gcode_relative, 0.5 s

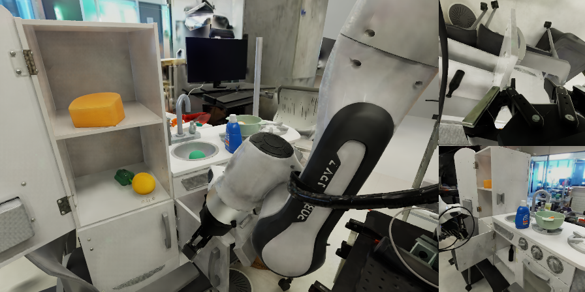R 614 236 158, 47 9 -88, -20 98 -1, 55. Camera 273 515 606, 63 -67 -40, -73 -69 0

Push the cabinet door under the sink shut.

G91 G1 X8.8 Y-67.8 Z-0.6 A0.3 B-0.4 C-5.3 S55.3
